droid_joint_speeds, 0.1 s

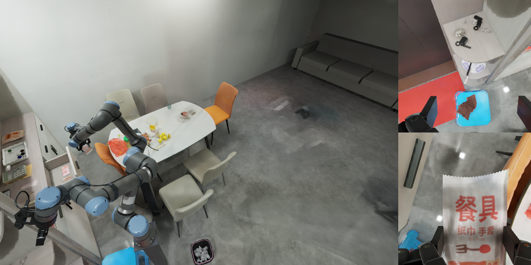R joints -112 -111 -106 -52 90 25, 470 -639 54, 0 0 -100, -74 -67 0, 68. L joints -46 -56 -94 -97 71 40, 362 343 521, 50 1 -87, -2 -100 -2, 88. Camera -242 836 1470, -21 -68 -70, -96 29 0

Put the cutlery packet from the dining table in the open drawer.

[0.13, -0.44, 0.76, -0.29, 0.03, 0.50, 0.51, 0.00, 0.00, 0.00, 0.00, 0.00, 0.00, 0.00]
